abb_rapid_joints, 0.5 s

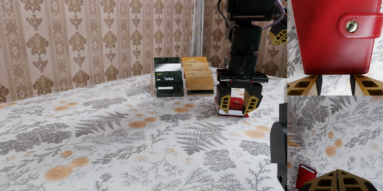R joints 5 62 54 -54 -3 46, 256 -277 170, 45 8 -89, -57 -74 -35, 0. L joints -53 114 77 -48 0 1, 230 7 27, 5 -6 -100, -81 -59 -1, 36. Camera -8 536 228, 69 -65 -30, -69 -73 0
T_ROB_R: MoveAbsJ [4.9,62.4,53.6,-53.9,-2.8,46.0], vmax, fine, tool0;
T_ROB_R: g_MoveTo 0.0;
T_ROB_L: MoveAbsJ [-52.6,113.9,76.6,-48.1,-0.4,1.3], vmax, fine, tool0;
T_ROB_L: g_MoveTo 35.9;

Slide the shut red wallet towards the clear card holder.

T_ROB_L: MoveAbsJ [-52.1,103.7,77.3,-61.7,-0.5,1.3], vmax, fine, tool0;
T_ROB_L: g_MoveTo 36.4;
